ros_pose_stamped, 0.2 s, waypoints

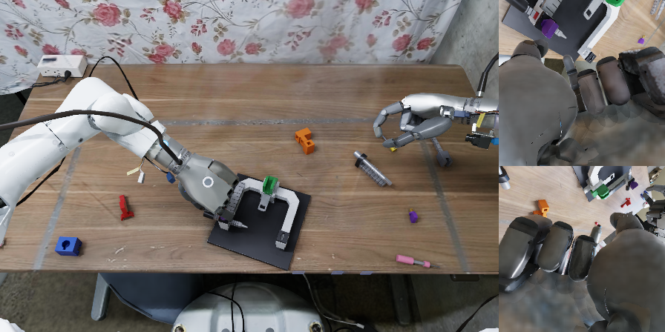R 492 -284 262, -31 66 -68, -95 -22 23, 20, tips -49 -139 237, -47 -166 236, -18 -133 140, 0 -134 138, 15 -145 126. L 390 64 143, 23 -20 -95, -31 -94 12, 27, tips -61 146 218, -62 181 219, -27 150 121, -12 153 121, 8 162 108. Camera 32 1 866, 55 -1 -84, -1 -100 0
right_pose: {position: {x: 0.4918, y: -0.2836, z: 0.2623}, orientation: {x: -0.687, y: 0.606, z: 0.368, w: 0.159}}
right_gripper: {position: 0.0195}
right_thumb: {thumb_x: -0.0491, thumb_y: -0.1387, thumb_z: 0.2373}
right_index: {index_x: -0.0473, index_y: -0.1659, index_z: 0.2363}
right_middle: {middle_x: -0.0181, middle_y: -0.1334, middle_z: 0.1395}
right_ring: {ring_x: 0.0003, ring_y: -0.1338, ring_z: 0.1377}
right_little: {little_x: 0.0150, little_y: -0.1446, little_z: 0.1258}
left_pose: {position: {x: 0.3901, y: 0.0643, z: 0.1434}, orientation: {x: 0.978, y: -0.145, z: 0.129, w: 0.082}}
left_gripper: {position: 0.0268}
left_thumb: {thumb_x: -0.0610, thumb_y: 0.1457, thumb_z: 0.2184}
left_index: {index_x: -0.0616, index_y: 0.1811, index_z: 0.2186}
left_middle: {middle_x: -0.0274, middle_y: 0.1497, middle_z: 0.1209}
left_ring: {ring_x: -0.0117, ring_y: 0.1528, ring_z: 0.1209}
left_little: {little_x: 0.0077, little_y: 0.1623, little_z: 0.1082}

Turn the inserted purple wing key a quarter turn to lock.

right_pose: {position: {x: 0.4918, y: -0.2838, z: 0.2622}, orientation: {x: -0.687, y: 0.606, z: 0.368, w: 0.159}}
right_gripper: {position: 0.0223}
right_thumb: {thumb_x: -0.0488, thumb_y: -0.1395, thumb_z: 0.2370}
right_index: {index_x: -0.0470, index_y: -0.1653, index_z: 0.2360}
right_little: {little_x: 0.0149, little_y: -0.1447, little_z: 0.1258}
left_pose: {position: {x: 0.3883, y: 0.0654, z: 0.1413}, orientation: {x: 0.978, y: -0.146, z: 0.125, w: 0.082}}
left_gripper: {position: 0.0287}
left_thumb: {thumb_x: -0.0610, thumb_y: 0.1458, thumb_z: 0.2184}
left_index: {index_x: -0.0615, index_y: 0.1807, index_z: 0.2185}
left_middle: {middle_x: -0.0274, middle_y: 0.1498, middle_z: 0.1208}
left_ring: {ring_x: -0.0117, ring_y: 0.1527, ring_z: 0.1209}
